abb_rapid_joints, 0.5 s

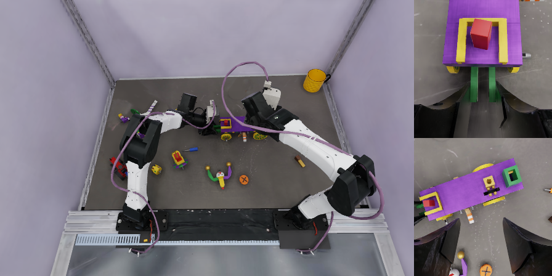R joints 36 84 73 -42 35 43, 338 -159 192, 73 -17 -67, -28 -96 -6, 62. L joints -23 122 77 -6 52 45, 403 10 32, 5 -87 -49, -100 -6 0, 31. Camera -162 12 954, 49 4 -87, 0 -100 -4
T_ROB_R: MoveAbsJ [36.1,83.5,72.5,-42.0,35.1,42.5], vmax, fine, tool0;
T_ROB_R: g_MoveTo 61.5;
T_ROB_L: MoveAbsJ [-23.1,122.4,77.3,-5.7,51.5,44.9], vmax, fine, tool0;
T_ROB_L: g_MoveTo 30.5;

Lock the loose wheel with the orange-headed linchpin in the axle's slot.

T_ROB_R: MoveAbsJ [9.0,87.2,85.7,-67.9,9.1,64.2], vmax, fine, tool0;
T_ROB_R: g_MoveTo 61.6;
T_ROB_L: g_MoveTo 0.0;
